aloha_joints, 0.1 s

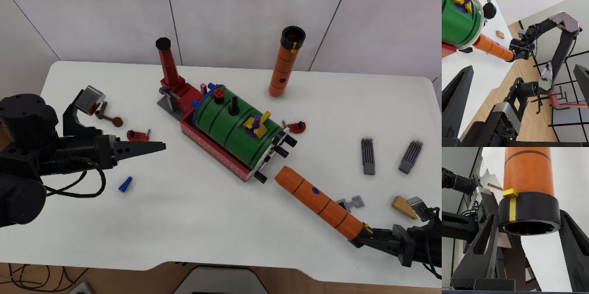R joints -34 144 -45 48 64 -89, 221 -298 80, 22 95 -23, 45 -31 -84, 54. L joints -8 103 -45 -33 -66 -40, 331 129 287, 23 -95 -19, -40 -27 88, 97. Camera 146 11 729, 39 1 -92, 4 -100 0
[-0.137, 1.799, -0.779, -0.577, -1.147, -0.702, 0.99, -0.594, 2.509, -0.783, 0.840, 1.124, -1.547, 0.55]

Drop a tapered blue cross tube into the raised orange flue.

[-0.084, 1.769, -0.712, -0.632, -1.144, -0.554, 1.00, -0.599, 2.504, -0.773, 0.835, 1.126, -1.539, 0.13]
